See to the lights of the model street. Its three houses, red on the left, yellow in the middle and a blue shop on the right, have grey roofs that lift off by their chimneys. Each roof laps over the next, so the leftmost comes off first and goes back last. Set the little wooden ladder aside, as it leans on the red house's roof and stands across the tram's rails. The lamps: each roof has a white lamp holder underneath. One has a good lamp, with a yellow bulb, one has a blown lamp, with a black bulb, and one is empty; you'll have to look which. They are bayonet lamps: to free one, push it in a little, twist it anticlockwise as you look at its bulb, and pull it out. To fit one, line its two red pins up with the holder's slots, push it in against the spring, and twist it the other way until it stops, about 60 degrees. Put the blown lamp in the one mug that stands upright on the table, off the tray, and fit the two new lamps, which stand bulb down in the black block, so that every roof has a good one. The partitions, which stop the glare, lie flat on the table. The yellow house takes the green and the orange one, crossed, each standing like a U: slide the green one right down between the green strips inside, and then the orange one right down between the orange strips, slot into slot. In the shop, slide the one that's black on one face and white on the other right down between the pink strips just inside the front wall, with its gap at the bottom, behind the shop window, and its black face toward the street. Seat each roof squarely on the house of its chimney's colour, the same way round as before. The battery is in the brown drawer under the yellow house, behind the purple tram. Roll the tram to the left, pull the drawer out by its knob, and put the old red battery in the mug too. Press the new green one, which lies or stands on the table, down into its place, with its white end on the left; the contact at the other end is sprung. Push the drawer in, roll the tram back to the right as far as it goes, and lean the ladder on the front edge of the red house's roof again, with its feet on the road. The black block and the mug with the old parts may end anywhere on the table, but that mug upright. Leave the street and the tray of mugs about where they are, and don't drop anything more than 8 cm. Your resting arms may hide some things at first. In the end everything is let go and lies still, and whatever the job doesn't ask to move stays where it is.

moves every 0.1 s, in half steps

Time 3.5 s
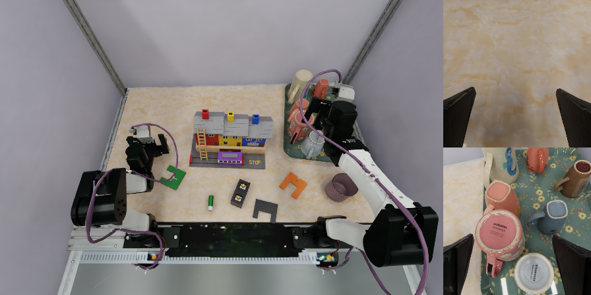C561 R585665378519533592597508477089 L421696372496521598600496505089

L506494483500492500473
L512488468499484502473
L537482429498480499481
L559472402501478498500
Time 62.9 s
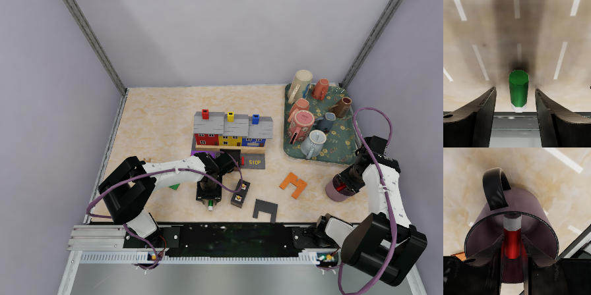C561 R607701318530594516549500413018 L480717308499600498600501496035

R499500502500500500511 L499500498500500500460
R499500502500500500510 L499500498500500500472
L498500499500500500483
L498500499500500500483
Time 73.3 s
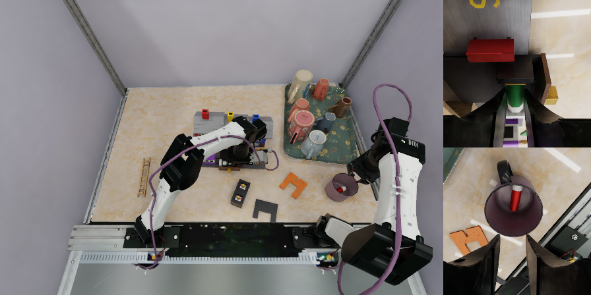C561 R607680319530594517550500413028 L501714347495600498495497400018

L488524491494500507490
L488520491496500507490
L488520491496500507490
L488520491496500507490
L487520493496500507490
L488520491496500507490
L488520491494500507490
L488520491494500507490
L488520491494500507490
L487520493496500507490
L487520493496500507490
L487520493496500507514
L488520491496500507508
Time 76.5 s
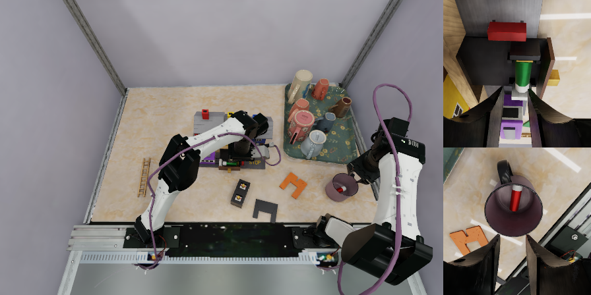C561 R607680319530594517550500413028 L502707350497600502497502400025

L554358516582424445500
L561390503588408432500
L551420488581400420500
L546428491575398408500
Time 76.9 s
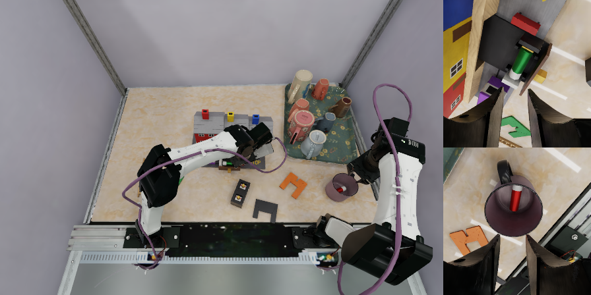C561 R607680319530594517550500413028 L505697345506592538536534413025

L539424494570402396500
L535414493567404385500
L530408489563410378500
L524406488558414370500
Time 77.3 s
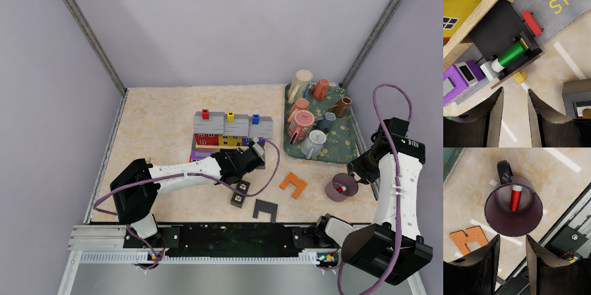C561 R607680319530594517550500413028 L503698338514575564576533444025

L514412485551424368500
L506416483544432369500
L504456507534448401500
L506492534526462432500
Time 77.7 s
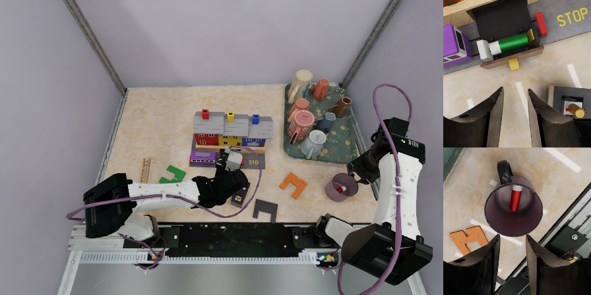C561 R607680319530594517550500413028 L499698332521558578595508468025

L515506539516480463500
L513514530508494484500
L508494517505500489500
L508480510505500489500
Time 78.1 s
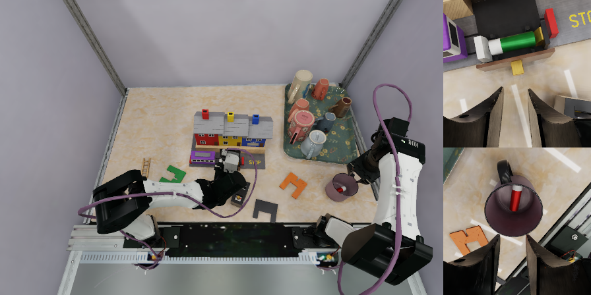C561 R607680319530594517550500413028 L498706334519557580596504474025

L506472508505500489500
L508470508507500487500
L508470508507500487500
L508470508507498487500
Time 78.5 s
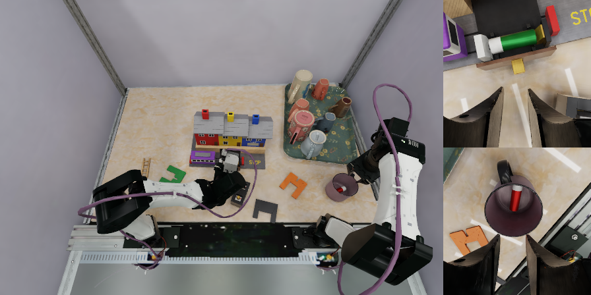C561 R607680319530594517550500413028 L498707334519557580596505473025

L510468509507498487500
L510466509507498487500
L512466509507498487500
L512466509508498486500
L512466509508498486500
L512466511508498486500
L512466509508498486500
L512466509508498486500
L512466509508498486500
L512466509508498486500
L512466511508498486500
L512466509507498487500
L510468509507498487500
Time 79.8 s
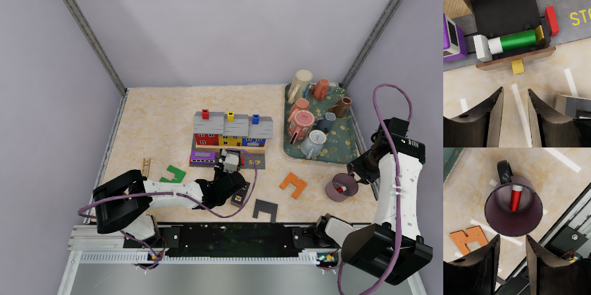C561 R607680319530594517550500413028 L498707334520557580596504473025

L508470508507498489500
L508470508507498489500
L508470508507498489500
L508470508507498487500
L508470508507498489500
L508472508507498489500
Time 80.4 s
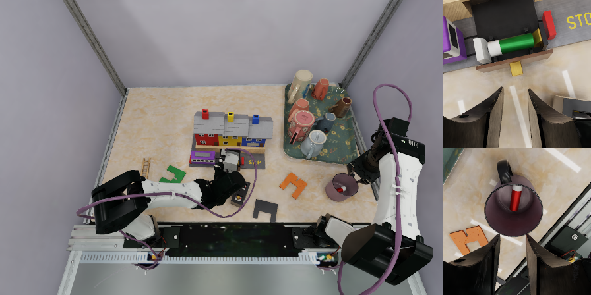C561 R607680319530594517550500413028 L499706335521556580596503473025

L504478507504498493500
L504480507504498493500
L504480507504498493500
L504480507504498493500
L504480507504498493500
L504480507504498493500
L505482505504500493500
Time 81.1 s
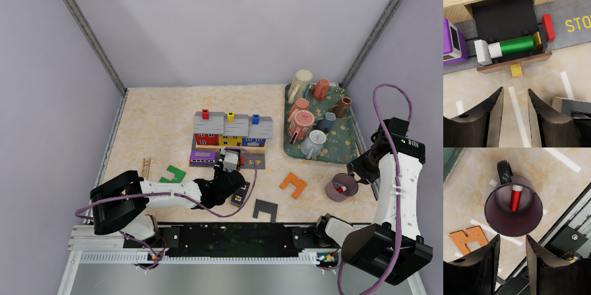C561 R607680319530594517550500413028 L499704335521555581596501474025

L503488505
L501494502
hold
L498504499
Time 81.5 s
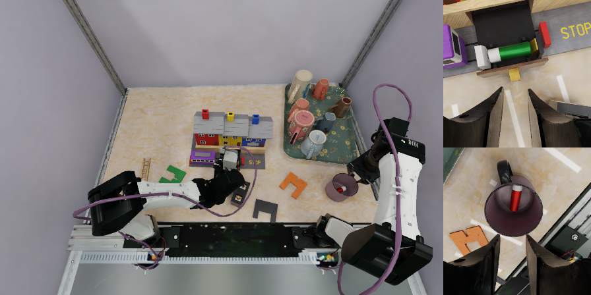C561 R607680319530594517550500413028 L500702336522554581597499474025

L499504498
L499504498
L499504498
L498504499
L499504498
L499504498
L499504498
L512504511506500493509
L527502523512502487509
L524516529511500488507
L517536529507500496500
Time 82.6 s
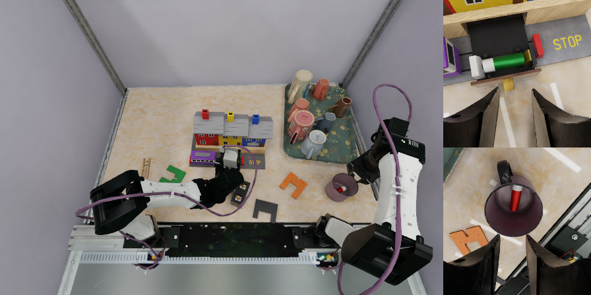C561 R607680319530594517550500413028 L502702338525549584596494474034

L503548519501500502500
L497548512498500506500
L491540502496502509500
L489536495493502513500
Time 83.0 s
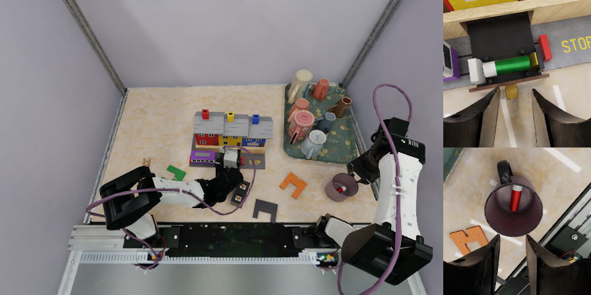C561 R607680319530594517550500413028 L501706341524548584597496475034

L489532493493502513500
L492532492493502511500
L492530492493502511500
L493530494493502511500
L493530494493502511500
L493530494493502511500
L493530494493502511500
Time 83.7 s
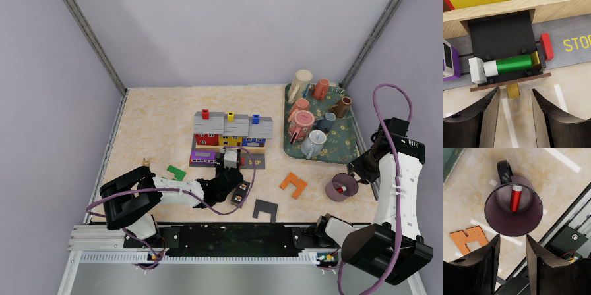C561 R607680319530594517550500413028 L501707341523549584597497475034

L493530494493502511500
L495526495494502509500
L497514495497502505500
hold
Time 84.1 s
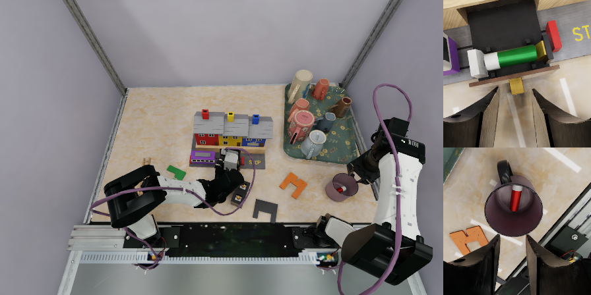C561 R607680319530594517550500413028 L500711340521552582597501475034

L502496501
L502496501
L504496501
L502496501
L502496501
L502496501
L502496501
L502496501
L504496501
L502496501501500498466
L502496501501500498466
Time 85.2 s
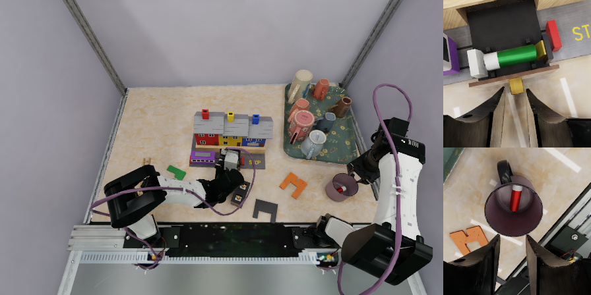C561 R607680319530594517550500413028 L500711340521552582597501474022

L504496501501500498479
L499496502502500501486
L499496502502500501486
L499496502502500501486
L500496500
L502496501
L522474526506504491490
L542452552510504484490
L543452575512506485490
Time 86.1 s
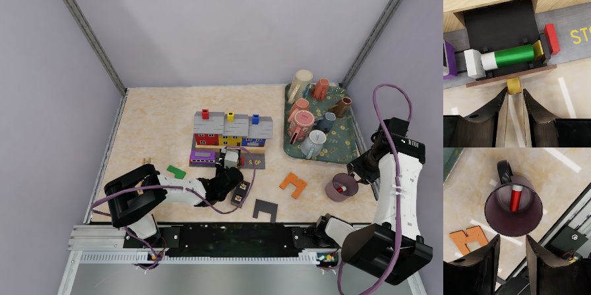C561 R607680319530594517550500413028 L500711342523553582596500473015

L542452593512504487490
L541452597514504485490
L539450597514504485490
L536450586514502485490
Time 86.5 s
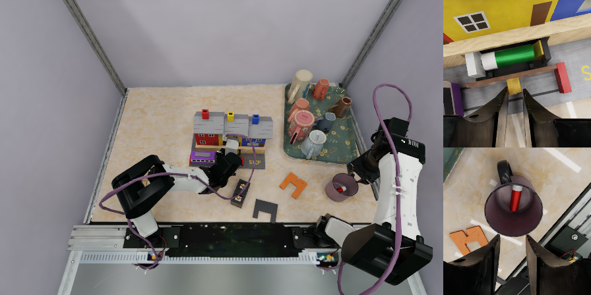C561 R607680319530594517550500413028 L501711354522554582597500474015

L532450574516502486490
L530450561516500486490
L529450555516500486490
L514472533510500492490
